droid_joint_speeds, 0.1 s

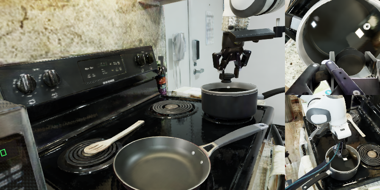R joints -22 -5 -1 -131 -4 135 25, 498 -221 210, 10 -11 -99, 70 71 -1, 55. Camera 301 557 364, 61 -75 -26, -79 -61 -9

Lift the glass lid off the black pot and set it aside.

[0.00, -0.01, 0.00, 0.02, 0.00, -0.04, 0.00, 0.83]
